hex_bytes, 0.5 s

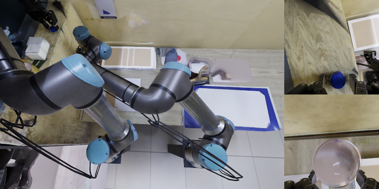R -333 779 497, -9 100 1, 11 0 99, 79. L -485 500 567, 0 100 -1, 97 0 -25, 52. Camera 894, -2 94 35, 100 2 0

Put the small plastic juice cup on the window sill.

7FF8077FD8008008008C9800804805800800800693
